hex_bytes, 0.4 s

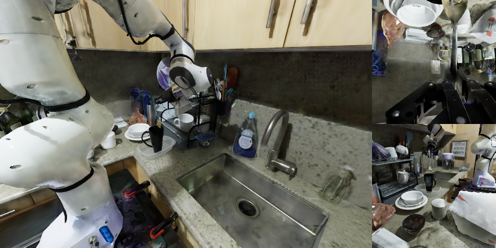R -165 232 769, -77 48 43, -49 -1 -87, 10. Camera 702, 1 41 91, 100 -2 0

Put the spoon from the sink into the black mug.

7F87EC87C7A574C7E2FFE
